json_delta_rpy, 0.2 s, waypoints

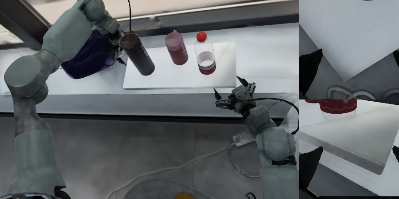R 580 3 418, 63 71 -31, 75 -67 -1, 92. L 583 416 424, -6 -22 -97, -95 32 -1, 92. Camera 205 -144 1260, 23 42 -88, 41 -86 -31

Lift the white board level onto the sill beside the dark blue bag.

{"right": {"position": {"x": -10.4, "y": 31.4, "z": 10.6}, "rotation": {"roll": 2.4, "pitch": -0.9, "yaw": 3.4}}, "left": {"position": {"x": 16.1, "y": -24.5, "z": 4.1}, "rotation": {"roll": -3.0, "pitch": -1.1, "yaw": -0.5}}}
